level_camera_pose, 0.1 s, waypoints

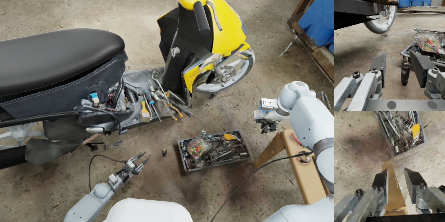R 460 975 444, 0 100 1, 13 -1 99, 24. L -85 1265 414, 71 9 70, 70 1 -71, 34. Camera 1434, 2 88 48, 100 -2 0
R615744361500600501513499599024 L479816354571509570570501429034

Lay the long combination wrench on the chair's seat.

R613754362500600500507500600024 L479816354571509570570500429034
